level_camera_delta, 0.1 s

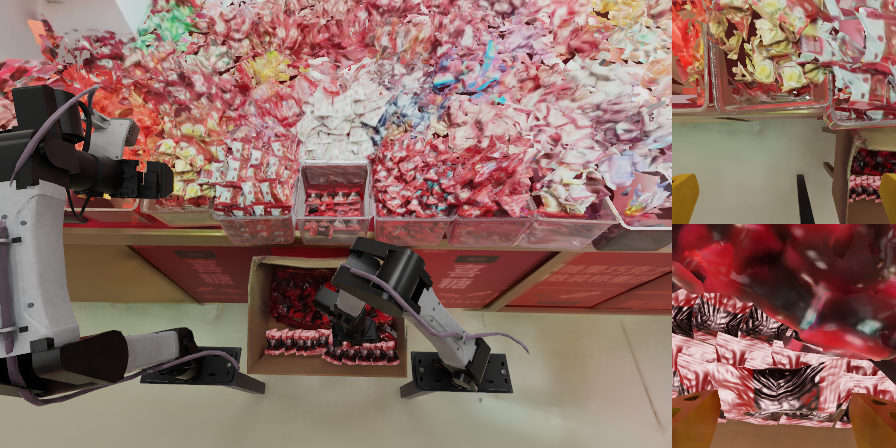R 40 994 184, 4 98 -17, 100 -3 9, 65. L -372 507 377, 0 86 51, 100 2 -3, 94. Camera 835, -1 87 49, 100 1 0

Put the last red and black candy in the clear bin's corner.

R496506502502500503501 L500500500
